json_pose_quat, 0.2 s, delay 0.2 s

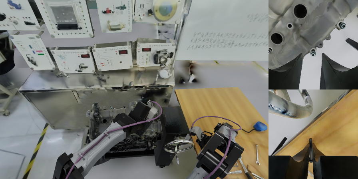R 234 -461 24, 16 29 -94, 71 -70 -9, 5. L 321 -81 200, 48 -34 -81, -71 -69 -14, 36. Camera -50 -34 888, 70 -4 -72, -7 -100 -1
{"right": {"position": [0.234, -0.461, 0.024], "rotation": [0.103, -0.912, -0.375, -0.132], "gripper": 0.005}, "left": {"position": [0.321, -0.081, 0.200], "rotation": [0.058, 0.867, -0.390, 0.305], "gripper": 0.036}}

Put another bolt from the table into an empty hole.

{"right": {"position": [0.257, -0.456, 0.076], "rotation": [0.139, -0.949, -0.230, -0.164], "gripper": 0.000}, "left": {"position": [0.315, -0.092, 0.229], "rotation": [0.088, 0.806, -0.461, 0.360]}}
